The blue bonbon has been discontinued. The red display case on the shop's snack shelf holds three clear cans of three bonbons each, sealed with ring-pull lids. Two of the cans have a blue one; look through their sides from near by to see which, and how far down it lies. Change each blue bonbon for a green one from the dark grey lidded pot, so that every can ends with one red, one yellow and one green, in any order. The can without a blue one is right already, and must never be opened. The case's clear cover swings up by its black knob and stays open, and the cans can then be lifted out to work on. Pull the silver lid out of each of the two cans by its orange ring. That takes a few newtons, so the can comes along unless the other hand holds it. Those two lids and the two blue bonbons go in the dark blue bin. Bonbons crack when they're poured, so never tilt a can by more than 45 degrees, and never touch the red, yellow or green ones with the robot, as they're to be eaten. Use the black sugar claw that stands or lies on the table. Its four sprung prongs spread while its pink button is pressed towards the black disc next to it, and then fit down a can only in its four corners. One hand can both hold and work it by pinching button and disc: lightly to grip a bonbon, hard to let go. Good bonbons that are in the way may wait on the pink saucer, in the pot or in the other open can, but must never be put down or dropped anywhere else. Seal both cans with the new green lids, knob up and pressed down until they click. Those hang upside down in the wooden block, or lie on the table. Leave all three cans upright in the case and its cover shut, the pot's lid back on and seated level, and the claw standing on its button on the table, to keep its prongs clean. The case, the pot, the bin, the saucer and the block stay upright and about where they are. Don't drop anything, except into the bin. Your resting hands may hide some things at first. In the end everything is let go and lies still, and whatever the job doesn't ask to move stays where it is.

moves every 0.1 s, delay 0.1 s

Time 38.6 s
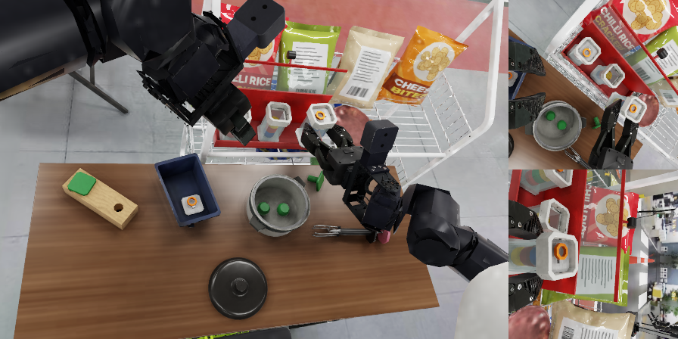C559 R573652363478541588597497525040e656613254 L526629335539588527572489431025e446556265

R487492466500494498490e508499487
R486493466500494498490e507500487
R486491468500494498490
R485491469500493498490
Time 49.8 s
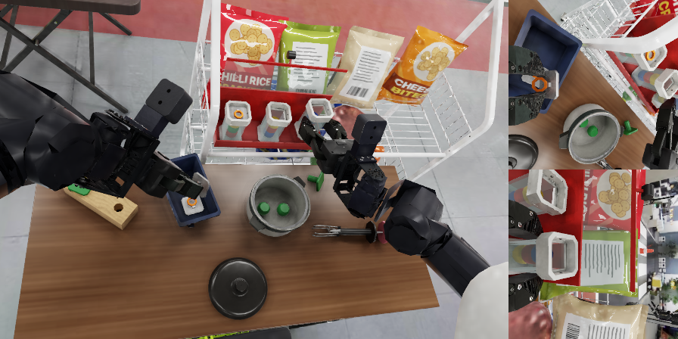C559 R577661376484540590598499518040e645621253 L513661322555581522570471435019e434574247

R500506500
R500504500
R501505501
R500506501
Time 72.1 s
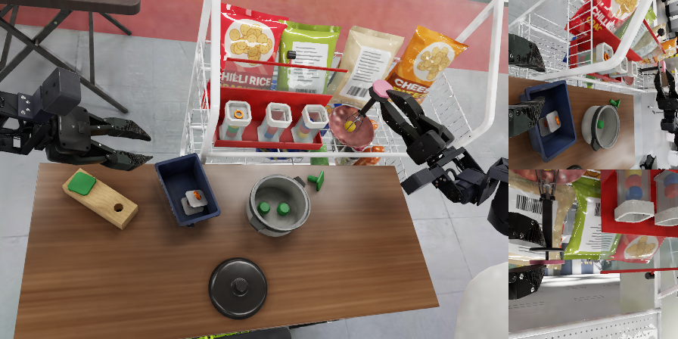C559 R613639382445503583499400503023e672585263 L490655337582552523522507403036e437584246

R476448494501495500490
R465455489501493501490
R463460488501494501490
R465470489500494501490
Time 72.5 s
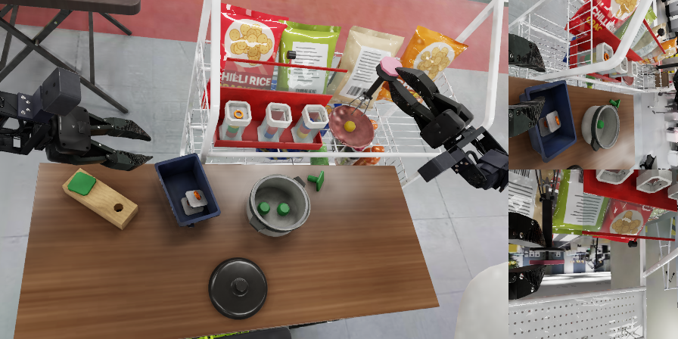C559 R604618379439503580499400502023e678576260 L490655337582552523522507403036e437584246

R468477490501494501490
R471484490501494500490
R470489490500494500490
R480492494500497500490
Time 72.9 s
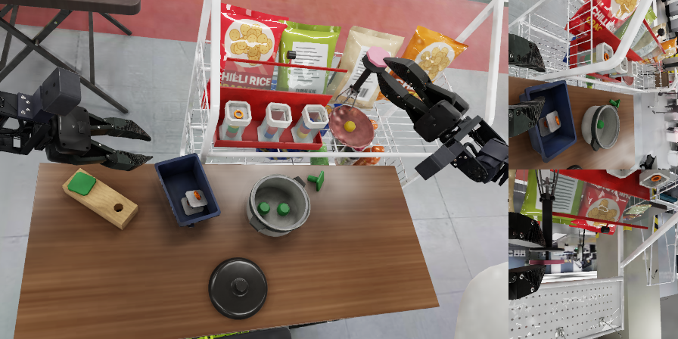C559 R591611375433502574499400502023e678575260 L490655337582552523522507403036e437584246

R483495495501497500490
R483497495501497500490
R482498495500497500490
R486498496500497500490
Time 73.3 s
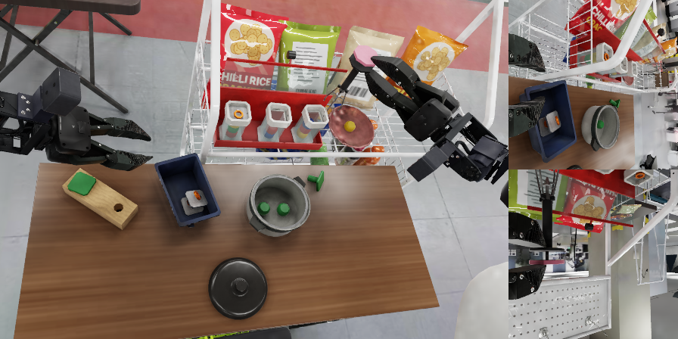C559 R584610373430502571499400502023e677576261 L490655337582552523522507403036e437584246

R493497498
R497501500
R499504500
R499507500
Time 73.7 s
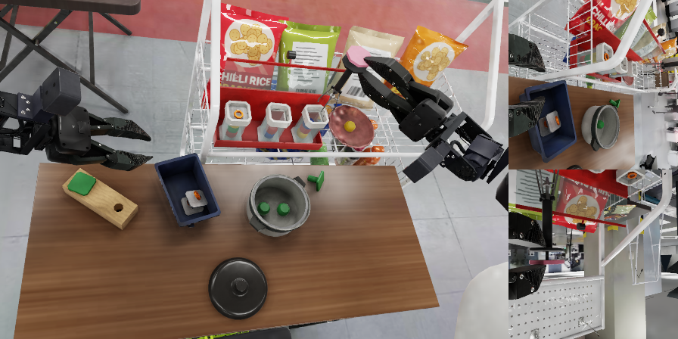C559 R581610372428502569499400502023e676577262 L490655337582552523522507403036e437584246

R499508500
R499508500
R499508500
R500505501
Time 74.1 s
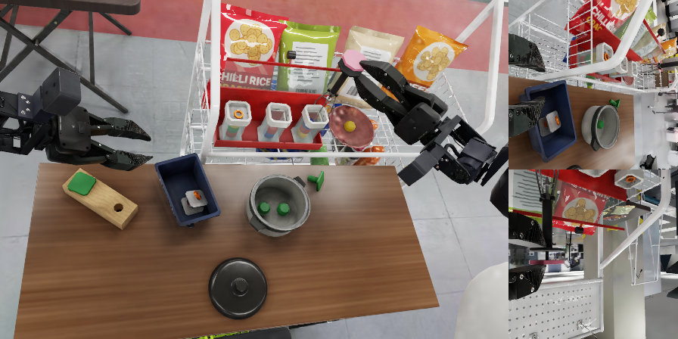C559 R580613371428502569499400502023e675578262 L490655337582552523522507403036e437584246

R501502501
hold
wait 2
R500500502500502500490
R499500503499503500490
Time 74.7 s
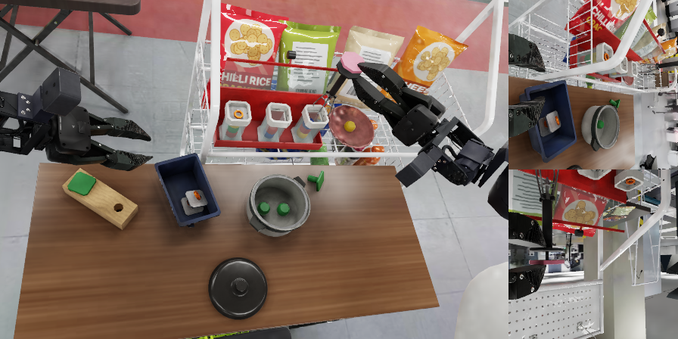C559 R580614371428502569499400502023e675579263 L490655337582552523522507403036e437584246

R497508501
R498515500
R500522500
R500523499
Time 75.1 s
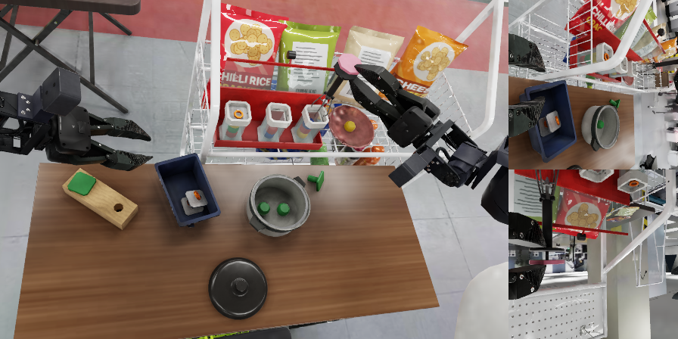C559 R580617373430502571499400502023e674581263 L490655337582552523522507403036e437584246

R499520499
R500516499
R500513499
R500510499
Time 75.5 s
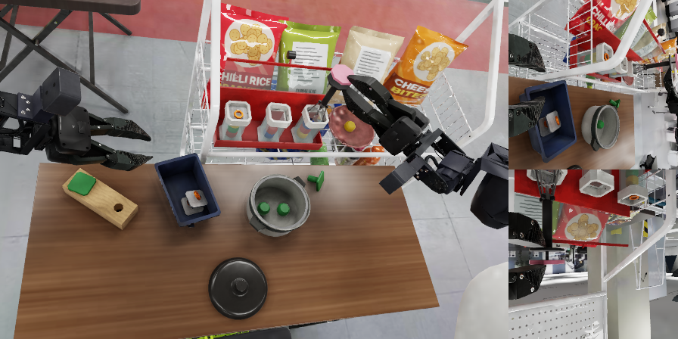C559 R580624372430502571499400502023e672584264 L490655337582552523522507403036e437584246

R499509499
R499508500
R499509499
R499509499
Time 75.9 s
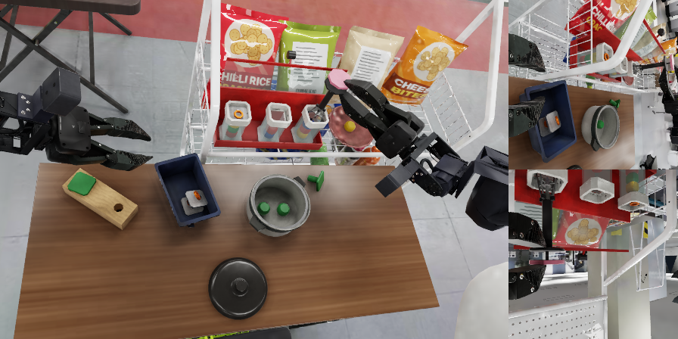C559 R580627372430503571499400503023e672585265 L490655337582552523522507403036e437584246

R499507499
R499503499
hold
hold
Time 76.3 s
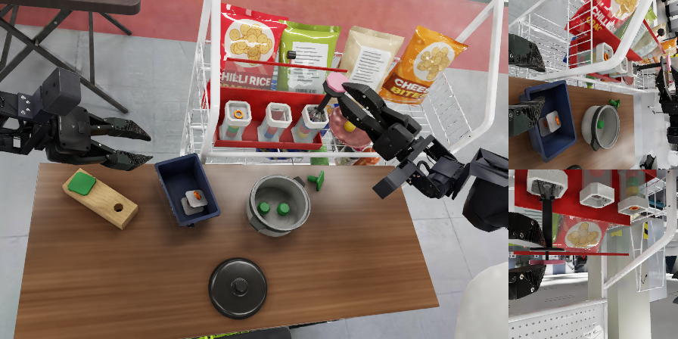C559 R580630372430503571499400503023e671586265 L490655337582552523522507403036e437584246

hold
R500500499500500500514
hold
hold
R500500500500500500494
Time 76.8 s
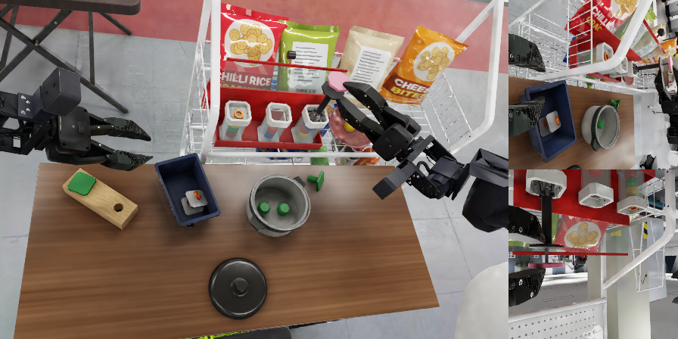C559 R579630372430503571499400503034e671586265 L490655337582552523522507403036e437584246

R500500500500500500490
R500500501500500500491
R500500500500500500495
hold
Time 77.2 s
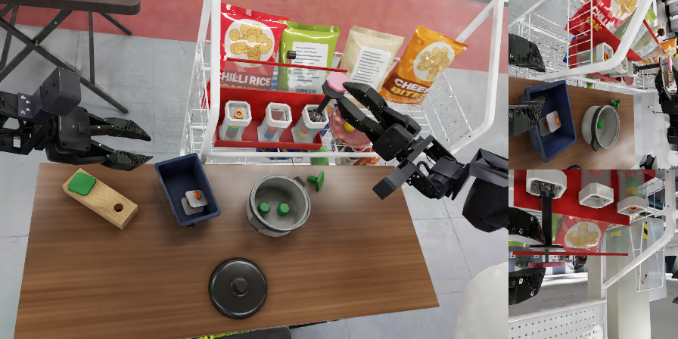C559 R579630372430503571499400503030e671586265 L490655337582552523522507403036e437584246

hold
hold
R500487500500500500507
R500473500
R501454502
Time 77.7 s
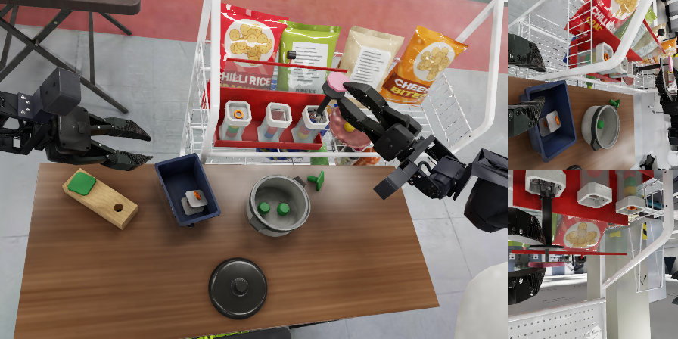C559 R579627372430504571499400504030e672585264 L490655337582552523522507403036e437584246

R500443502
R488454496
R476470489
R467488482
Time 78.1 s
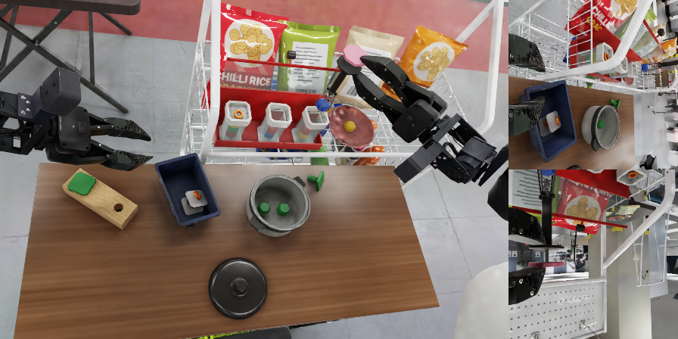C559 R577610371430503572498400503030e675579262 L490655337582552523522507403036e437584246

R467494482
R466499481500500501500
R466500481
R465502480
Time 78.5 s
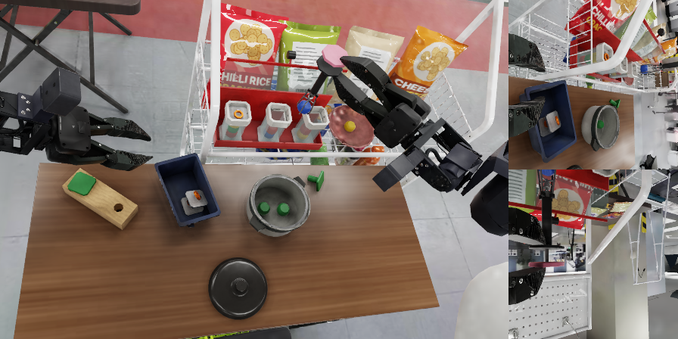C559 R566608366431502572499400502030e674581263 L490655337582552523522507403036e437584246

R466502480500500500500
R467503480
R466505480
R467506481499500500500
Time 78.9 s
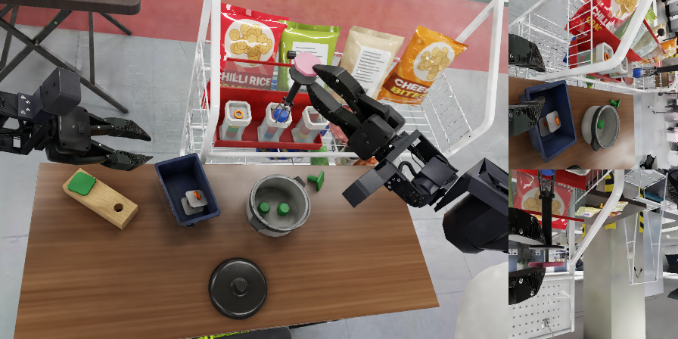C559 R553608358431502572499400501030e669588266 L490655337582552523522507403036e437584246

R467507481e479526505
R467507481499500501500e477527504
R469508482
R469510482
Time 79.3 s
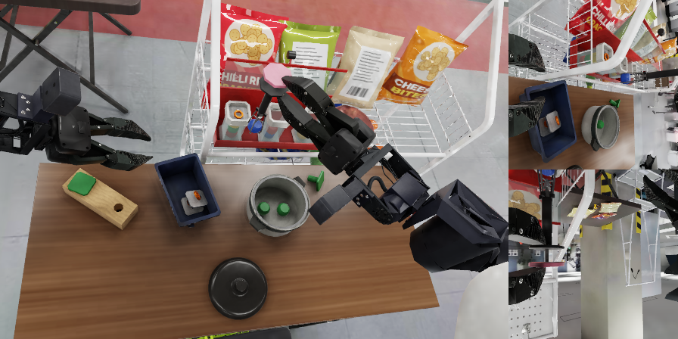C559 R539611351432502573499400502030e660598269 L490655337582552523522507403036e437584246

R468512482499501500500
R468513483
R468514482
R470515483
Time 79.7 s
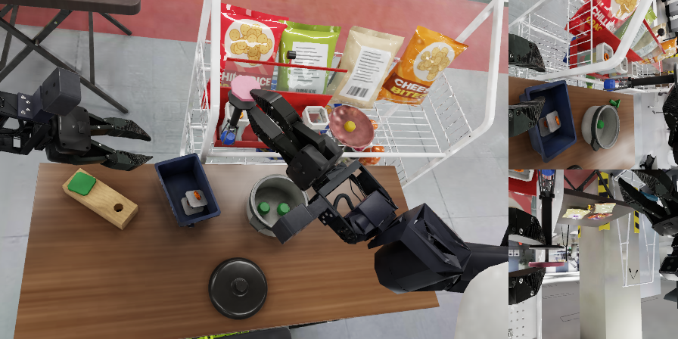C559 R526614344432502574500400502030e649607271 L490655337582552523522507403036e437584246

R470516483
R470516484
R470516484e469520494
R482510490e481513494
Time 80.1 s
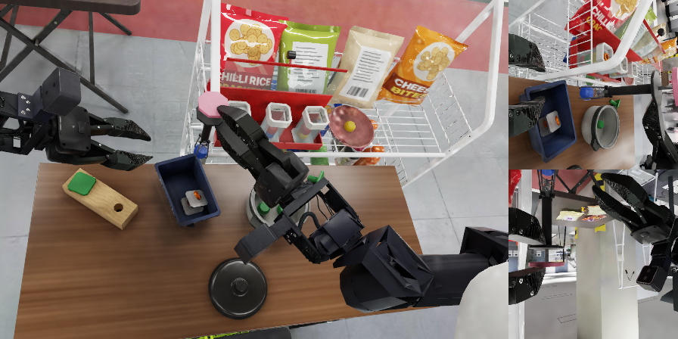C559 R514619337432502573500400502030e638613272 L490655337582552523522507403036e437584246

R489515493499501500500
R490517496
R487519492
R494517497
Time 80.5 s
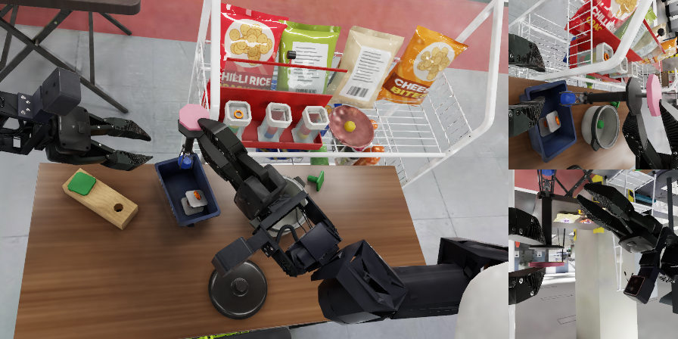C559 R508625334433502574500400503030e632618270 L490655337582552523522507403036e437584246

R499514500
R500514500
R499510500
R499508500
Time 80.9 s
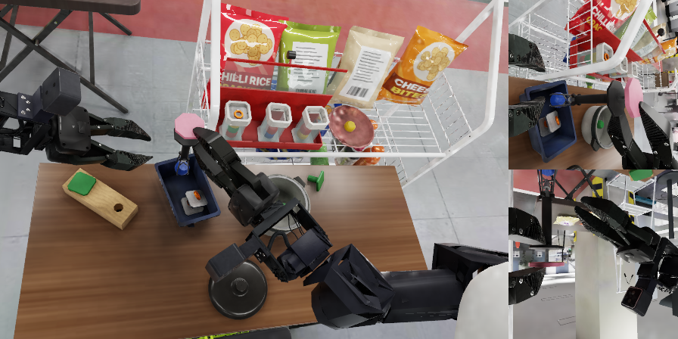C559 R507630334433502574500400502030e630619268 L490655337582552523522507403036e437584246

R500508501
R500508501
R500508501
R499505500
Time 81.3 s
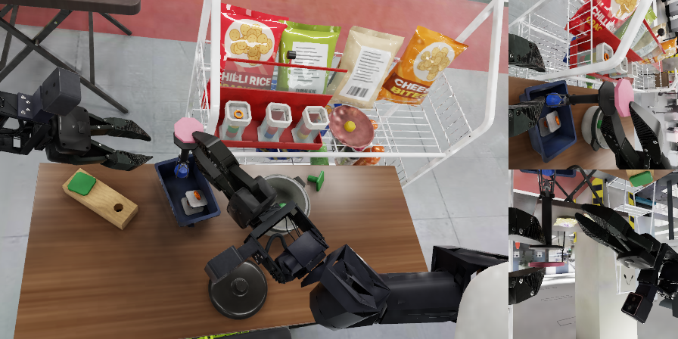C559 R507633334433502574499400502030e630620267 L490655337582552523522507403036e437584246

R499502500
hold
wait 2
R500500500500500500490
hold
